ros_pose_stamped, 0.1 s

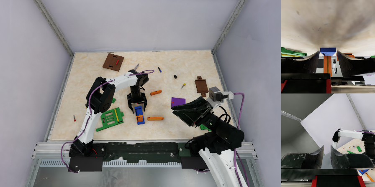R 92 -137 377, 33 80 50, 81 2 -58, 24. L 241 19 10, -34 -6 -94, 18 -98 0, 65. Camera -108 -19 862, 48 3 -88, 0 -100 -3
right_pose: {position: {x: 0.0916, y: -0.1372, z: 0.3769}, orientation: {x: -0.489, y: -0.109, z: -0.499, w: 0.707}}
right_gripper: {position: 0.0237}
left_pose: {position: {x: 0.2405, y: 0.0187, z: 0.0104}, orientation: {x: 0.980, y: 0.090, z: -0.175, w: 0.015}}
left_gripper: {position: 0.0651}

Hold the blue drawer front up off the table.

right_pose: {position: {x: 0.0917, y: -0.1373, z: 0.3771}, orientation: {x: -0.490, y: -0.108, z: -0.499, w: 0.707}}
right_gripper: {position: 0.0241}
left_pose: {position: {x: 0.2411, y: 0.0185, z: 0.0102}, orientation: {x: 0.981, y: 0.090, z: -0.174, w: 0.016}}
left_gripper: {position: 0.0656}
